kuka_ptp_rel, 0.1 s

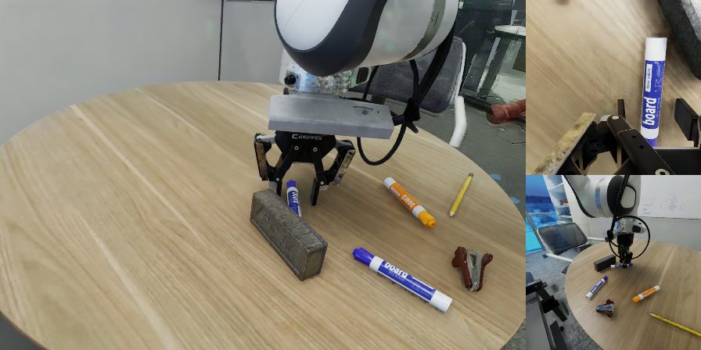R joints 8 57 -2 -85 2 141 38, 688 81 20, -3 -1 -100, 52 85 -2, 52. Camera 353 387 323, 69 -50 -52, -53 -84 11

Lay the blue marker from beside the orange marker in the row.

PTP_REL {A1 0.02, A2 -0.10, A3 0.01, A4 -0.22, A5 0.03, A6 0.18, A7 0.06}
GRIP(51.7)
